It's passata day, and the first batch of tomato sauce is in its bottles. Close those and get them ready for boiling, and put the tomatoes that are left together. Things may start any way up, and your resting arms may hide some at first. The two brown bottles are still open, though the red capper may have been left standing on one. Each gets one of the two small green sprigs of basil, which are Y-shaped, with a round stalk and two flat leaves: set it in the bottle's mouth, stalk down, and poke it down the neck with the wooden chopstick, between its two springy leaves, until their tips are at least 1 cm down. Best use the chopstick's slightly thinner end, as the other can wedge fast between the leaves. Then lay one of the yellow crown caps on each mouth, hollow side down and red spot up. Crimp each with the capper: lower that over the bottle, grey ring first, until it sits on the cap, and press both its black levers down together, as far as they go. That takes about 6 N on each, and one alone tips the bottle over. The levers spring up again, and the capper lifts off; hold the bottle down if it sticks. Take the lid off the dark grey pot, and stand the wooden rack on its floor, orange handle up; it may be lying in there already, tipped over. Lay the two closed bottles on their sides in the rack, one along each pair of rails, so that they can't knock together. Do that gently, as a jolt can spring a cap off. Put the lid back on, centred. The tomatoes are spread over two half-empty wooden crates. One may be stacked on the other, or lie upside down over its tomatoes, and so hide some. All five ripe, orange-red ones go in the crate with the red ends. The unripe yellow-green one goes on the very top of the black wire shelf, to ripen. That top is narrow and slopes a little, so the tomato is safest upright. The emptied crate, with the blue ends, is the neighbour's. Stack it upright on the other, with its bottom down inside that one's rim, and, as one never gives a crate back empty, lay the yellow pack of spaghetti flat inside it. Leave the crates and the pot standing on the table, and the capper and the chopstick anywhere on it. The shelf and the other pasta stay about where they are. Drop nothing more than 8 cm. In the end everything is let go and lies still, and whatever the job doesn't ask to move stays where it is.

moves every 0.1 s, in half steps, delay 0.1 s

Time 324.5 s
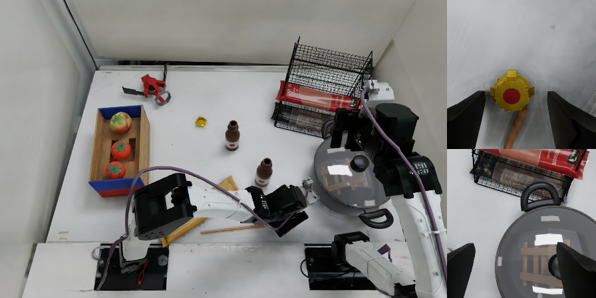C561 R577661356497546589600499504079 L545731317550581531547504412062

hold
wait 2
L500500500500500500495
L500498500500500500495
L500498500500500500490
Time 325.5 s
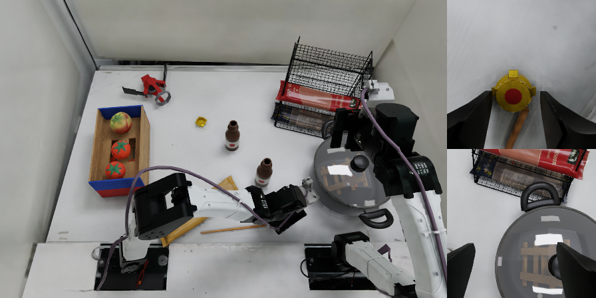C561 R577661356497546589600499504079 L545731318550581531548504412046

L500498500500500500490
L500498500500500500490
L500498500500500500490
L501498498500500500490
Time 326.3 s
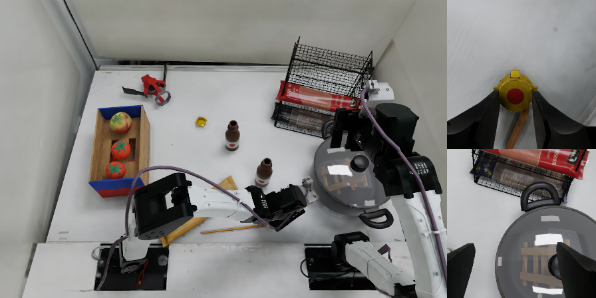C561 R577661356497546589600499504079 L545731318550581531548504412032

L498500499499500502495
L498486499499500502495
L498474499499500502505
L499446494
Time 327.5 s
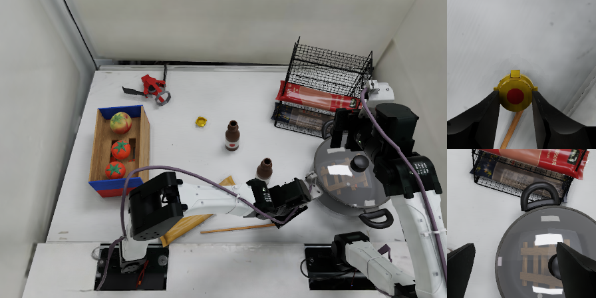C561 R577661356497546589600499504079 L544722318547583530548505412032

L511458495501502491500
L511458495501502491500
L513458495501502491500
L512458496501502491500
L512458496501502491500
L512458496501502491500
L512458496501502491500
L512458496501502491500
L512460496501502491500
L513460495501502491500
L513460495501502491500
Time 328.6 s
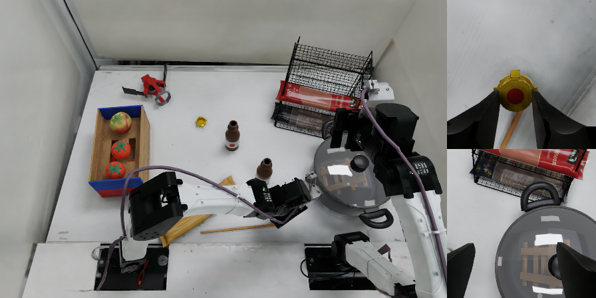C561 R577661356497546589600499504079 L543722318546583530548506412032

L512460496501502491500
L512460496501502491500
L512460496501502491500
L512460496501502491500
L512460496501502491500
L511462498501502491500
L508466496500500493500
L508466496500500493500
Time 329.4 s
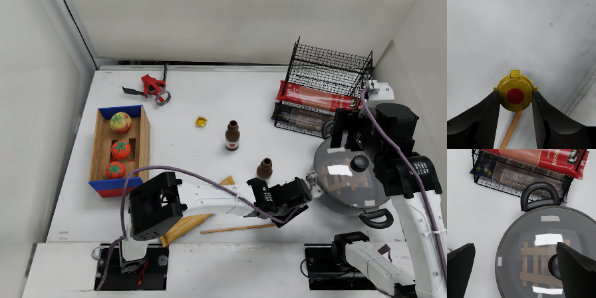C561 R577661356497546589600499504079 L544721318547583530548505412032

L508466496500500493500
L508466499501500491500
L508468499501500491500
L508470499500500493500
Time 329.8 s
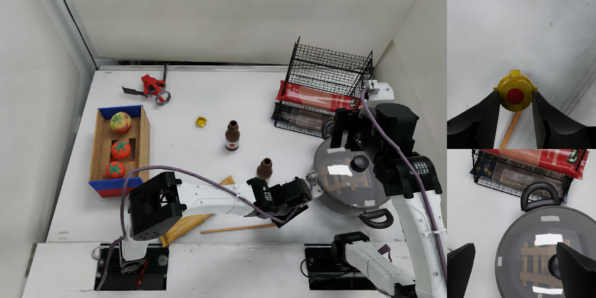C561 R577661356497546589600499504079 L544720318547583530548505412032

L507476497500500493500
L506480499
L504482498
L504482498
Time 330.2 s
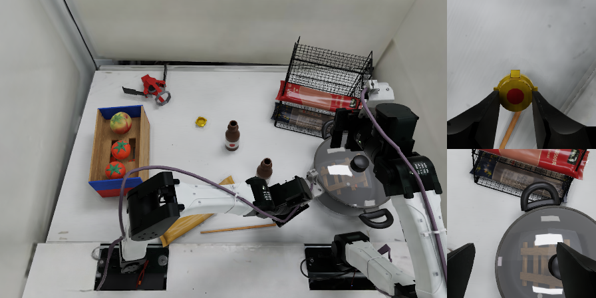C561 R577661356497546589600499504079 L544719318548582531548505412032

R513496499497504500500 L499466504501504496500
R524494497493508500500 L492450514500506497500
R539490493487514501500 L484428523500510497500
R544494489482514502500 L478412531498512499500
R545498485479514502500 L470410533499514502500
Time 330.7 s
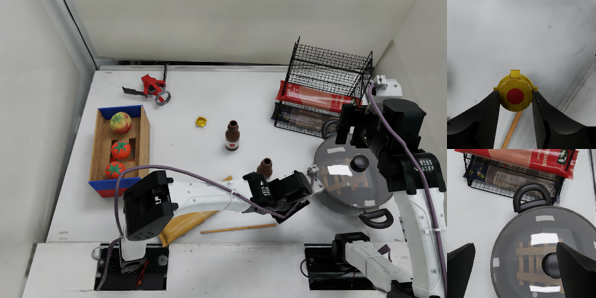C561 R581658356502547588600499498079 L543713320549582530546505412032

R536506484480510501500 L467414530498518503500
R524510483482506502500 L461420524497520508500
R517512483483504500500 L458424522496522509500
R511508484487502501500 L466448513496518509500
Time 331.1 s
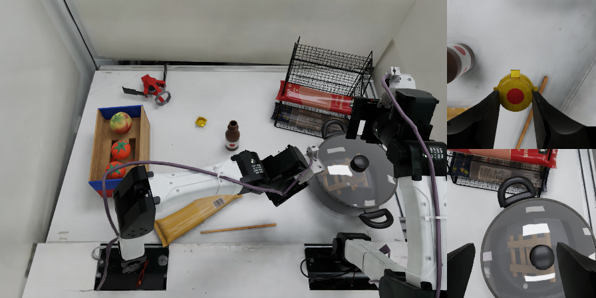C561 R587658357508554584599500490079 L540698327552581529542505410032

R505506486491500499500 L464448514496518509500
R500510490491498499500 L461448514496520509500
R499510492494496498500 L461438521494520508500
R499508492494496498500 L451452539497524505500
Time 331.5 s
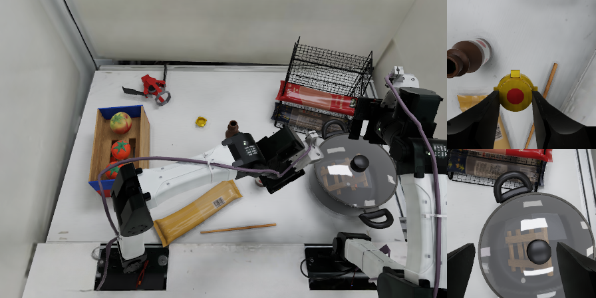C561 R589658356510556582599501488079 L536688331552582526537506407032

R500506493 L442478548495530507500
R500506493 L449508535494528508500
R500506493 L455518530494528505500
R499504494 L468518521496528499500
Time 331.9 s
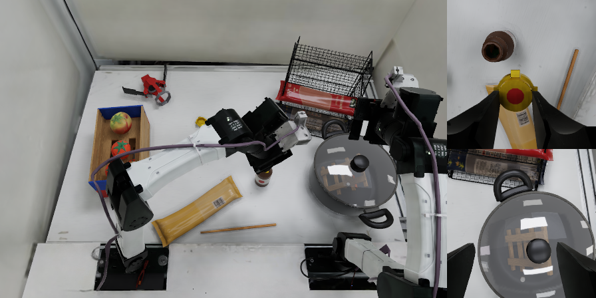C561 R589658356509556582599500489079 L528683341552583522531506405032

R499504494 L473520518497528498500
R499504494 L475524514497526498500
R499506494 L480520515498522496500
R499506494 L490514508496518495500
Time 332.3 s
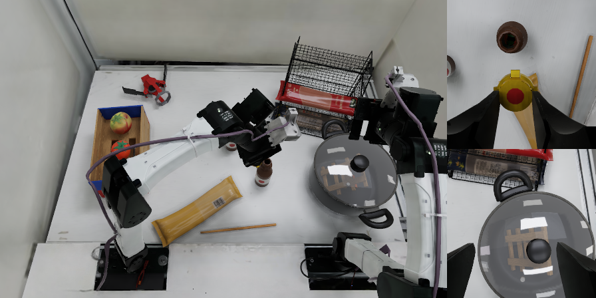C561 R589658356509556582599500489079 L523685346553583517522506403032

R499506494 L495512504497516493500
R499504494 L498510503497514493500
R498504496 L498512503497514493500
R498504496 L497510505497514493500
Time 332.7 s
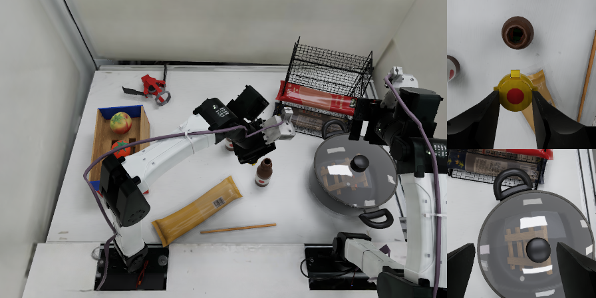C561 R589658356509557582599500489079 L520686348554583515517506402032

R500504497 L495512507497512493500
R500504497 L495510504496512495500
R500504497 L498510499496510495500
R498504496 L503506495496508495500
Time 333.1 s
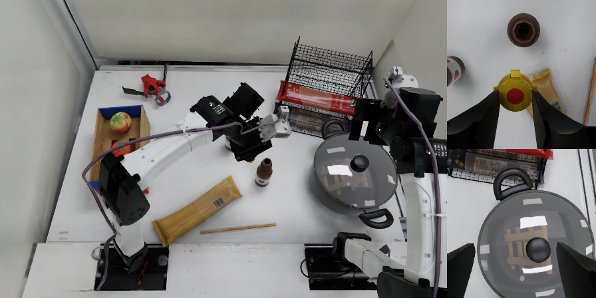C561 R589658356509557582599500489079 L519687350555582513515506401032

R498504496 L507506490495508497500
R500504497 L505506489495506497500
R500502497 L504508491495506497500
L504506491495506497500
L505508489495506497500
L504506491495506497500
L504508491495506497500
L504508491495506497500
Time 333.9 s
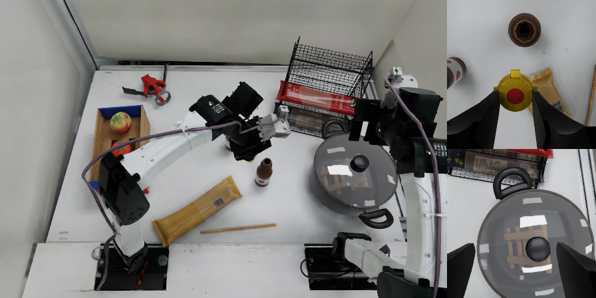C561 R589658355509557581599500490079 L519687351556582513514506401032

L504508491495506497500
L504508491495506497500
L504508491495506497500
L505506493497504498500
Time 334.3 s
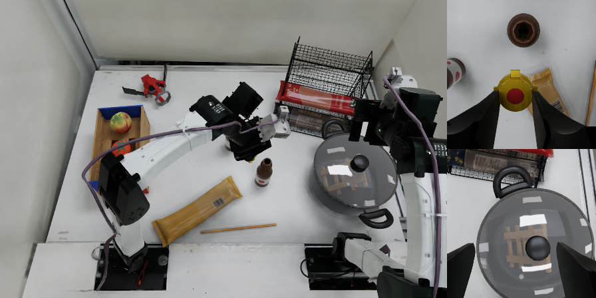C561 R589659355509558581599500490079 L519687350556582512513506401032

L503502495
hold
hold
hold
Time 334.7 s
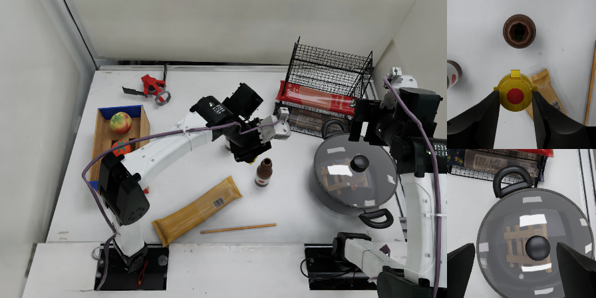C561 R589659355509558581599500490079 L519688350557582510512505401032

hold
L514500498
L524500497500502497500
L544500499
L558502504499500494500
L563504505
L559514502
L549516503
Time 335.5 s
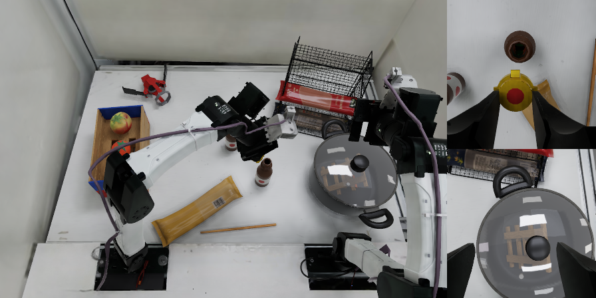C561 R589659355509558581599500490079 L525687350559580511510506401032

L545512505
L541510504
L535510505498496499500
L528516505
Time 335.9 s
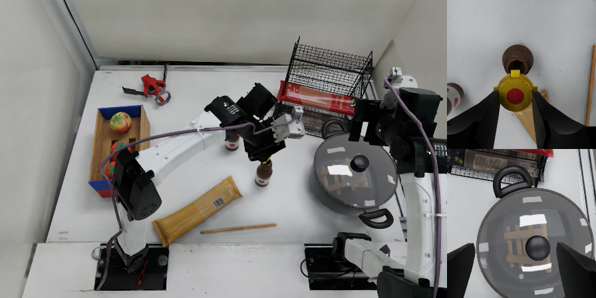C561 R589659355509558581599500490079 L529687350560579510510505401032

L525522506
L524526504
L520530502
L517534500
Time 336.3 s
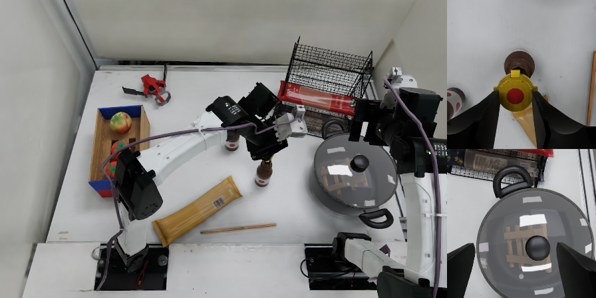C561 R589659355509558581599500490079 L531687351562578511510505401032

L514534500497498505500
L511534498495498507500
L511530498495498507500
L511530498495498507500
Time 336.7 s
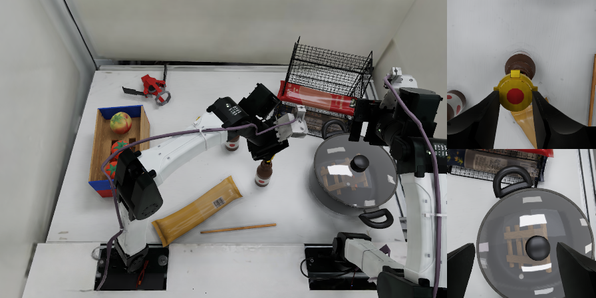C561 R589659355509558581599500490079 L532687351562578511510506401032

L511530498495498507500
L511530498495498507500
L511530498495498507500
L511530498495498507500
L508526499497498505500
L504514501
hold
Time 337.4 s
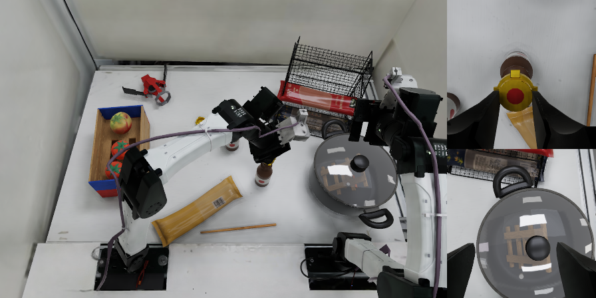C561 R589659355509558581599500490079 L533691350560579509510503401032

L499498504
L498498503
L498498503
L496500502
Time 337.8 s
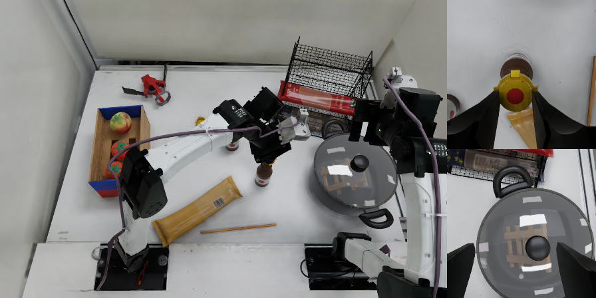C561 R589659355509558581599500490079 L534691351560579509511504401032

L496500502
L496500502
L496500502
L496498502
L496498502
L496498502
L497498500
L497498500
L497498500
L497498500
L497500500
L497502500
L495506504
L494506505
L495504507
